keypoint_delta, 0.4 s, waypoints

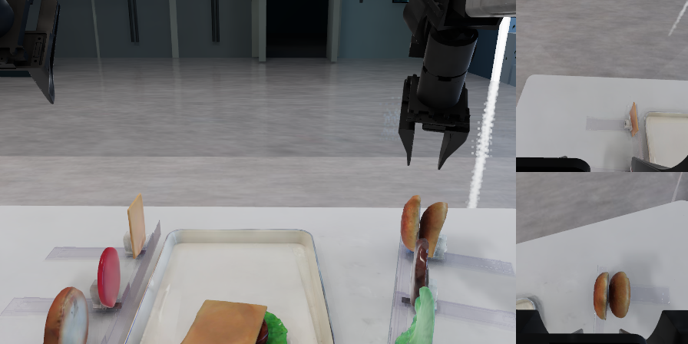R 251 230 667, 10 86 50, 96 5 -27, 41. L -302 117 590, -1 65 76, 100 0 2, 73. Camera 413, 0 35 94, 100 0 0

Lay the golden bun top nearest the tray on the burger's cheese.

R491524513506516479512509469
